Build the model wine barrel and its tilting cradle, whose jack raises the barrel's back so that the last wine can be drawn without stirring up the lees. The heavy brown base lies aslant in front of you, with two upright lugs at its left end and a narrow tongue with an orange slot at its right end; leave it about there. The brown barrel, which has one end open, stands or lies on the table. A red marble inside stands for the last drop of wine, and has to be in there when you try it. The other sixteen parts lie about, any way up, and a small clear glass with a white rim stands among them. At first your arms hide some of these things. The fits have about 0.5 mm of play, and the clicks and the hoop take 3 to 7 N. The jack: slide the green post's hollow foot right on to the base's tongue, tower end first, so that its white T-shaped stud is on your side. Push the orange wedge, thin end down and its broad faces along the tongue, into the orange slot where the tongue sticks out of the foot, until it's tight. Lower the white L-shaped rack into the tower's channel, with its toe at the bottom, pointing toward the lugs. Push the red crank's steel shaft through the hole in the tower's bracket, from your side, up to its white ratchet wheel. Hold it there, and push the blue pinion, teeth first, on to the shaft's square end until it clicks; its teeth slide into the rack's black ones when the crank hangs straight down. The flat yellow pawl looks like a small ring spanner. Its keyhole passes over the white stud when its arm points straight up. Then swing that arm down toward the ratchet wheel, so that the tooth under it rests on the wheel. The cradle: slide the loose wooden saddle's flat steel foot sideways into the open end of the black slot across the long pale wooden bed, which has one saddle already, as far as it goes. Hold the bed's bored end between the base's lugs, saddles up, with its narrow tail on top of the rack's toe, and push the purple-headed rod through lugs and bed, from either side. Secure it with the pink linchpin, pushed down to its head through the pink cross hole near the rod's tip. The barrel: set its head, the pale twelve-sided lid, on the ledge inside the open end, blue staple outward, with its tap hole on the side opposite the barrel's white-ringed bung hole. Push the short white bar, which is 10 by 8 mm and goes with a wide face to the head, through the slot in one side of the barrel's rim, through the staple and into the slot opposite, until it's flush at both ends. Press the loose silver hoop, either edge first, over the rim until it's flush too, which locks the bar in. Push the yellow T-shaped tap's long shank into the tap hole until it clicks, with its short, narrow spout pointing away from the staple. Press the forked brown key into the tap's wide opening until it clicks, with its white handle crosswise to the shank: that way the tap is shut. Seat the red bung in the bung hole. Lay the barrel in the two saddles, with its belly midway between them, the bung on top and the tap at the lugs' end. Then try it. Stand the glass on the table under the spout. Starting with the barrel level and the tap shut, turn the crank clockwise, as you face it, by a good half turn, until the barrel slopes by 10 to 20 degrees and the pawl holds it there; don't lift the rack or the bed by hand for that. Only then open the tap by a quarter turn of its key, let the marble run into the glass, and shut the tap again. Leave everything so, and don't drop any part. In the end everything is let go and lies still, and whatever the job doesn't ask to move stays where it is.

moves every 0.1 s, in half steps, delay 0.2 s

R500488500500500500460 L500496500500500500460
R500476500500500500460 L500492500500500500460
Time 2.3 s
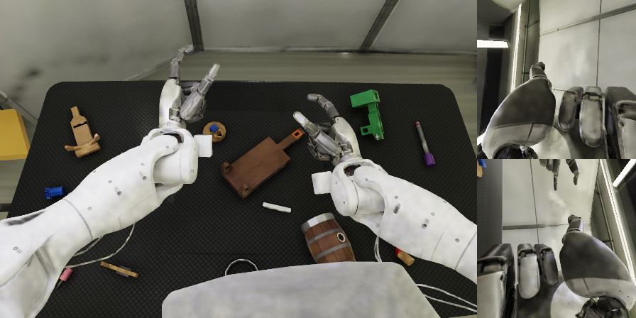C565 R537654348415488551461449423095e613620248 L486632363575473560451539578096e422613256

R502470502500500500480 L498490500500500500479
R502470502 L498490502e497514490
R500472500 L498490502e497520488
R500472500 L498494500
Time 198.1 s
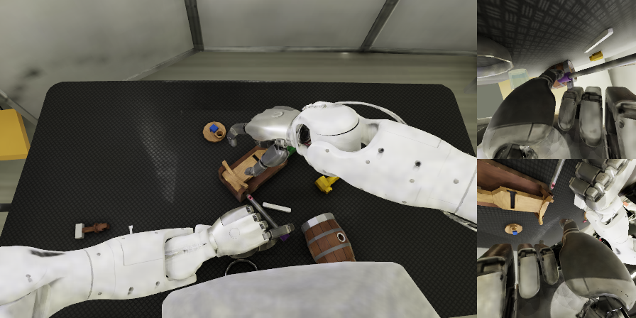C565 R506657323463592485541502409060e602593265 L526682288571566525551428547016e419618250

R505540508514480475500e475518508
R507536509514484477500e477516506
R507532509512486479500e479514506
R505526508510488481500e482512504
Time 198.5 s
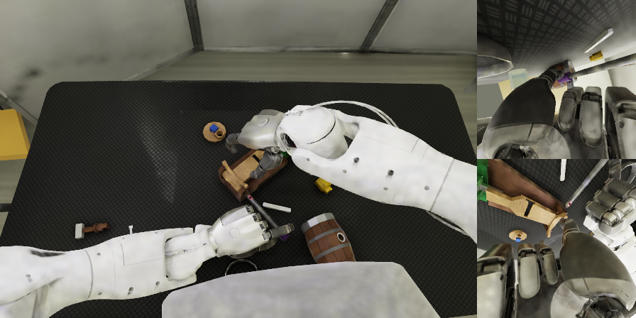C565 R507667325484598493556503417060e596597267 L526682288571566525551428547016e419618250

R505522507510490483500e484510505
R506516505507492487500e490508503
R504512504505494492500e492506501
R502506502502496496500e494504501
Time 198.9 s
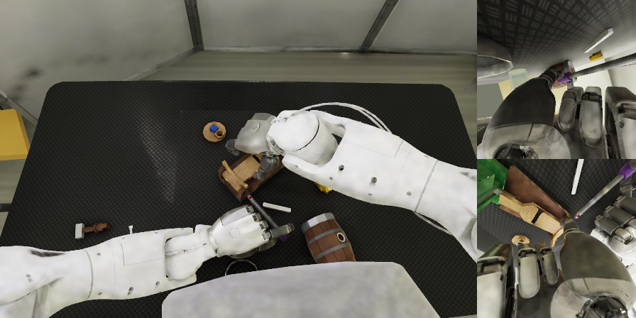C565 R509673327500600501564501423060e592600268 L526682288571566525551428547016e419618250

Re498502500
hold
hold
hold
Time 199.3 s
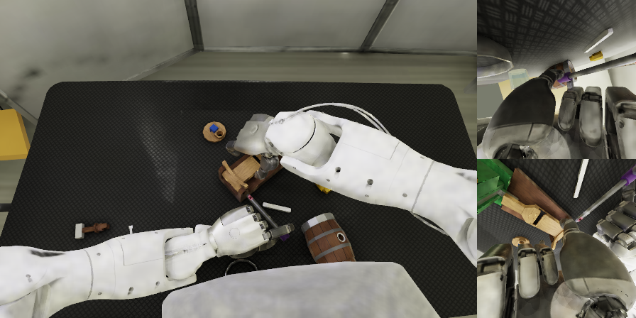C565 R509674327502600502565500424060e591601268 L526682288571566525551428547016e419618250

hold
R500510500500500498495
R500516502500500498495
R500516500
R500510500
R500510500
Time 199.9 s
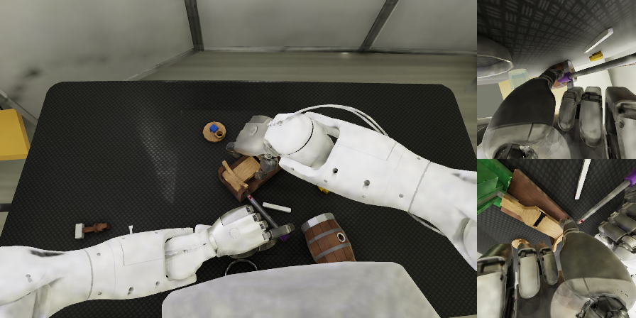C565 R509676327503600502565499424058e591602268 L526682288571566525551428547016e419618250

R498512500
R498512500
R500510500
R500510500
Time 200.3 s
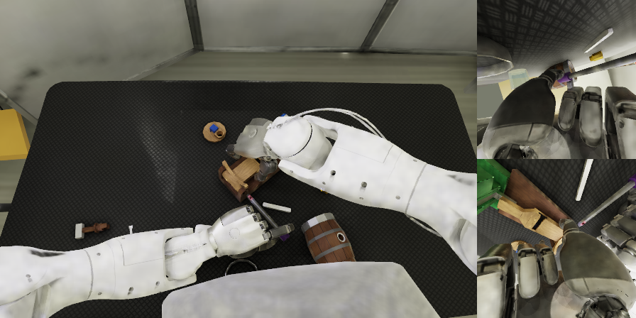C565 R509678327503600502565499424058e590603268 L526682288571566525551428547016e419618250

R500508500
R498508500
R498508500
R498508500
